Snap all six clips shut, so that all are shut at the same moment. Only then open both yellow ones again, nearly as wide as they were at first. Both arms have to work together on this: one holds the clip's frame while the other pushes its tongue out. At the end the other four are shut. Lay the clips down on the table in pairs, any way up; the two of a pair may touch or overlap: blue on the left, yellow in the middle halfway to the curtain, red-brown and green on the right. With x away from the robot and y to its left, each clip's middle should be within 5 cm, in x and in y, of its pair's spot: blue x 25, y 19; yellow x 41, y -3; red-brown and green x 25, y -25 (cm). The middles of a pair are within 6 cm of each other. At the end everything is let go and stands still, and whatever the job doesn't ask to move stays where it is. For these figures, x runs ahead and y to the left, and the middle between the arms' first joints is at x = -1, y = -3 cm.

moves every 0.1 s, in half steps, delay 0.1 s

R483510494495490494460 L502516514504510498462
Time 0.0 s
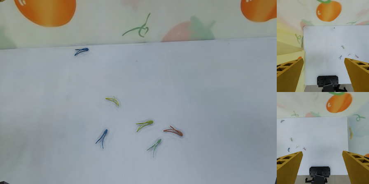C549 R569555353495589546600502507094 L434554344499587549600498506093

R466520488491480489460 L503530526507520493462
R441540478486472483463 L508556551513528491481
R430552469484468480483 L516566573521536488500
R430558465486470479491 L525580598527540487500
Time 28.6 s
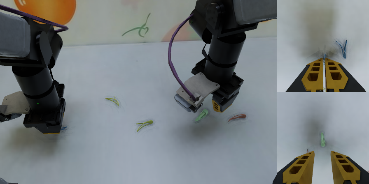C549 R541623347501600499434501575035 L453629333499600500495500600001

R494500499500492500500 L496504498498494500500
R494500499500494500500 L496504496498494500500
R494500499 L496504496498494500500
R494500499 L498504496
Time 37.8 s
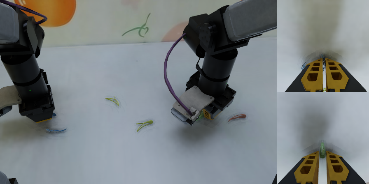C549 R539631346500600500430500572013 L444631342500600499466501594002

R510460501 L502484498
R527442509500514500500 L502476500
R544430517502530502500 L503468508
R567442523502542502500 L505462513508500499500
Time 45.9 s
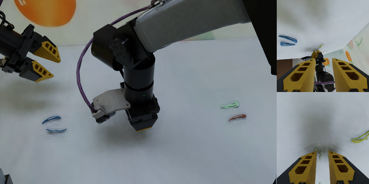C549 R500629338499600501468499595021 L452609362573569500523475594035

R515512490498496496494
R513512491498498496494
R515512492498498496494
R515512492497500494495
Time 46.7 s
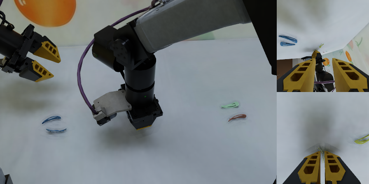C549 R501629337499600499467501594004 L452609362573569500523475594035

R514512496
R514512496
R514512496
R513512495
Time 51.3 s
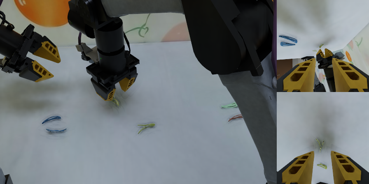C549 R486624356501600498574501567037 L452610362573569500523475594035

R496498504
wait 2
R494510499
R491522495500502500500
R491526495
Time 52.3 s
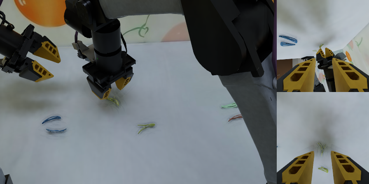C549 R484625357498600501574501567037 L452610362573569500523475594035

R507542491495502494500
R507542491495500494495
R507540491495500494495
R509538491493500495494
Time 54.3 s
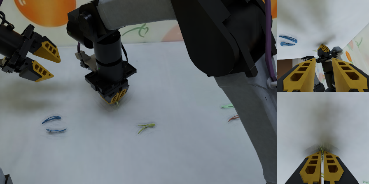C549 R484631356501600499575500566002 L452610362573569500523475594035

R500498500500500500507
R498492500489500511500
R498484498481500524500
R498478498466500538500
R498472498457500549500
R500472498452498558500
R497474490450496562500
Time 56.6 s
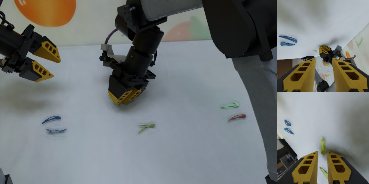C549 R489629352460585466565553554021 L452610362573569500523475594035

R480448542604530513510
R465450548614530516500
R456452555616526515500
R454448561616524515500
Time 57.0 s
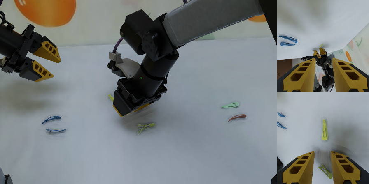C549 R493629344460591505570528566035 L452610362573569500523475594035

R457450565598520515500
R460454561582520515500
R468452560560518516500
R476452553544518515500
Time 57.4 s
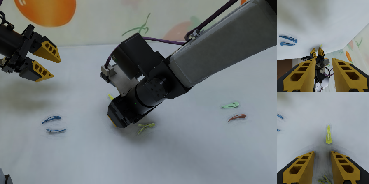C549 R489630346459584535570505571035 L452610362573569500523475594035

R479452547532516515500
R478452541526512515500
R480456534522512516500
R479456532522510516500
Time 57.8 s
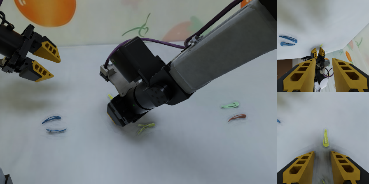C549 R489629349460582540572501569035 L452610362573569500523475594035

R481460528520508514500
R482464522515506512500
R484468516511504511500
R489474511509502509500
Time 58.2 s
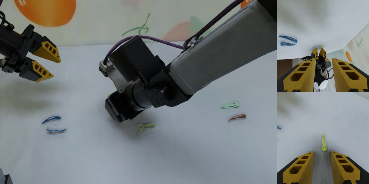C549 R488627351458578547575500567035 L452610362573569500523475594035

R492484505505500506500
R498494502
hold
R502504498
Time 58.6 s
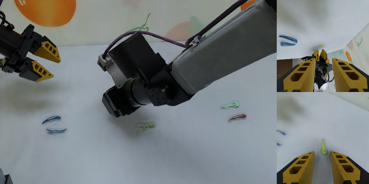C549 R487624352456575549575500566035 L452610362573569500523475594035

R502504498
R502504498
R502504498
R502504498
R502504498
R502504498
R500502498
R500504498
R500502498
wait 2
R511502489498486486500
R520502480501474472500
R527498471499456454500
R527490469498444444500
R525482471493436440500
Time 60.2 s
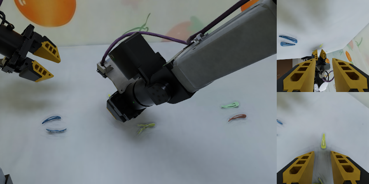C549 R490625349463582543563489577035 L452610362573569500523475594035

R533486466487434439500
R542494457479432438500
R549500452475432438500
R553508450469430439500
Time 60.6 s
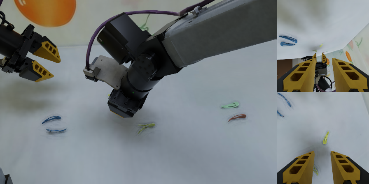C549 R491619347473591531532478592035 L452610362573569500523475594035

R557518448465430439500
R560528445461430442500
R562528443460430446500
R557532448463442458500
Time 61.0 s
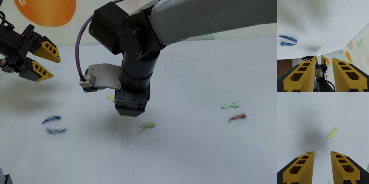C549 R495619343485597517500483599035 L452610362573569500523475594035

R551538454468454465500
R540532463475470475500
R529524475480482482500
R522516481485490488500
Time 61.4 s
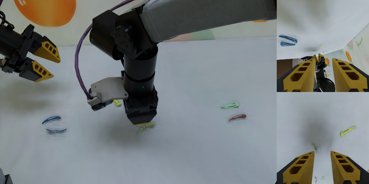C549 R499622339496600506478493597035 L452610362573569500523475594035

R518514484485494490500
R516514484487498489500
R516514484487498489500
R515512486489500491500
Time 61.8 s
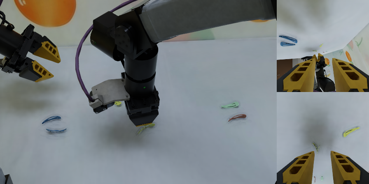C549 R500623339497600504475496597035 L452610362573569500523475594035

R511506491491500493500
R506500495
hold
hold
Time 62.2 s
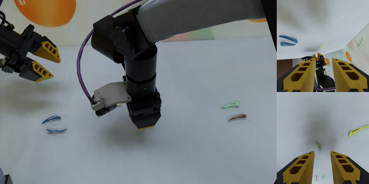C549 R502623337501600499475501597035 L452610362573569500523475594035

hold
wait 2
R505508493500496500500
R509514487500492502500
R510518483500492502500
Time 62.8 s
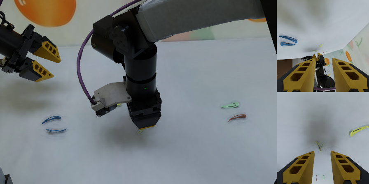C549 R502624337502600499474502596035 L452610362573569500523475594035

R508518483
R497514494507496505500
R490512501509498507500
R489512505509498507500
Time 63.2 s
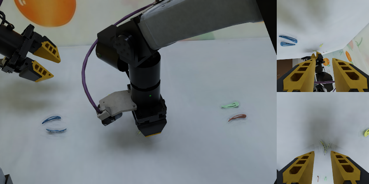C549 R505627334504600496473505596035 L452610362573569500523475594035

R489514505507498507500
R489516507507500507500
R491520507507500505500
R493520507504498504500
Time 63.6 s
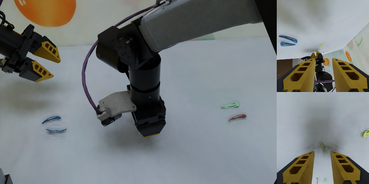C549 R504628335502600498473503596035 L452610362573569500523475594035

R492522505
R494518503
R494514503504498504500
R494510503504498504500
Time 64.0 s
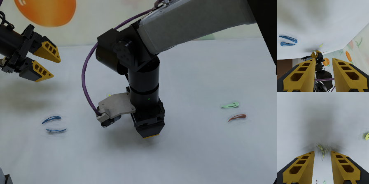C549 R504630335502600497472503596035 L452610362573569500523475594035

R494510503504498504500
R496510500
R496510500
R496508500
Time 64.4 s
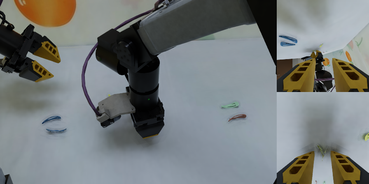C549 R504630335502600498472503596035 L452610362573569500523475594035

R496504502
R496500504
hold
hold
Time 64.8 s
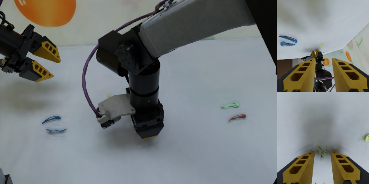C549 R503631336501600499472501596035 L452610362573569500523475594035

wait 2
R502498500500500500495
R502498500500500500495
R502498500500500500494
R502498500500500500494
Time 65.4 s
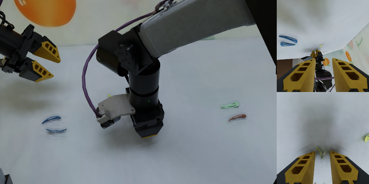C549 R503631336501600499472501596030 L452610362573569500523475594035

R502498500500502500494
R502498500500502500494
R500498500500500500494
R500498500500500500494
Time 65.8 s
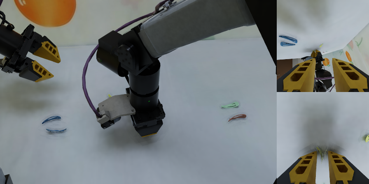C549 R503631336501600499472501596022 L452610362573569500523475594035

R500498500500500500494
R500498500500502500494
R500498500500500500494
R500498500500500500495
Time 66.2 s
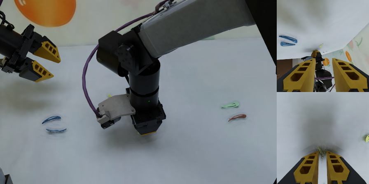C549 R503631336501600499472501596012 L452610362573569500523475594035

R500498500500500500495
R500498500500500500495
R500498500500500500495
hold
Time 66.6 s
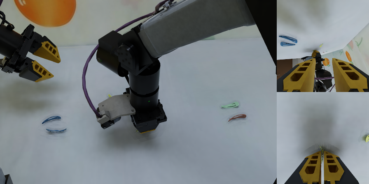C549 R503631336501600499472501596002 L452610362573569500523475594035

hold
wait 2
R500492498488508499507
R500484498474514499500
R498478496451524495500
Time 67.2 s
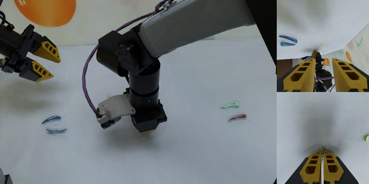C549 R503629336500600497472503596002 L452610362573569500523475594035

R503482492431532491500
R512496479418534485500
R520502464413532481500
R519506454424526482500
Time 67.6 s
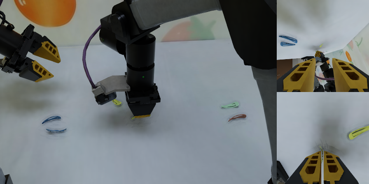C549 R501628341499597474485526596002 L452610362573569500523475594035

R517506452438520485500
R513500454455512489500
R508496463469508493500
R507494473477506494516
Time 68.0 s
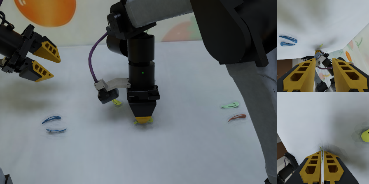C549 R502629338501588452495548588002 L452610362573569500523475594035

R508496479481506496516
R506498481483506496510
R506500483485504496500
R506502485487504495500
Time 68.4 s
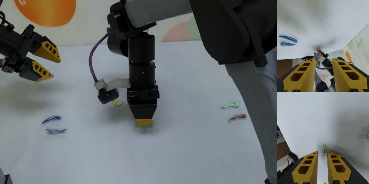C549 R503629336501586449496551586018 L452610362573569500523475594035

R505502489492502497500
R504492500
R501484510
R500478516509508513500
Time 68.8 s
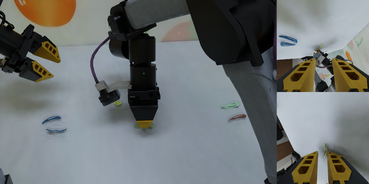C549 R503628336502584445498555584018 L452610362573569500523475594035

R502478516519516528500
R505474511533522547518
R492460523551528565518
R480460534567526579510
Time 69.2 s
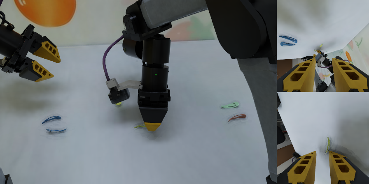C549 R509626332487585448501552585035 L452610362573569500523475594035

R470468537574524585500
R468484538578518584500
R466488540579514580500
R463488546574508568500
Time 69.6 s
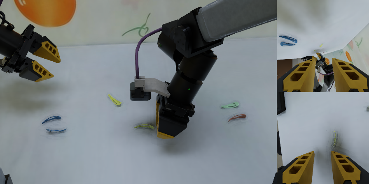C549 R512626328454585473500530595036 L452610362573569500523475594035

R459484553569504557500
R458476557555500542500
R462470554544500531500
R467464552535500524500
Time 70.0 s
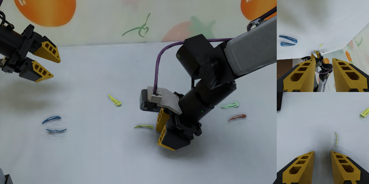C549 R510628329440579487498514599036 L452610362573569500523475594035

R474468541530500519500
R480470534526500515500
R481472532526500515500
R483476528522500514500
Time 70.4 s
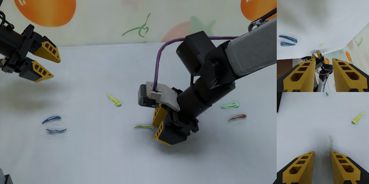C549 R509627331438578491497510599036 L452610362573569500523475594035

R486482524517500510500
R488490519513500507500
R492494515509502505500
R495496509
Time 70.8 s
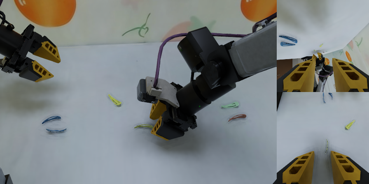C549 R507625333434575496497502600036 L452610362573569500523475594035

R498498504
hold
hold
hold
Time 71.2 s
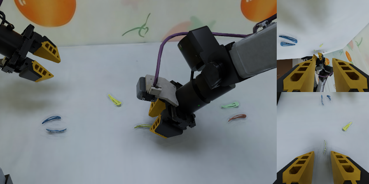C549 R507624334434575498498501600036 L452610362573569500523475594035

hold
R480508502
R458514507
R461522514
R474530519
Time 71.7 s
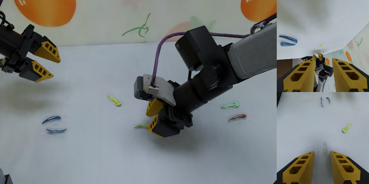C549 R504625334433574497498501600036 L452610362573569500523475594035

R487526532
R492518533
R492514535
R496512535
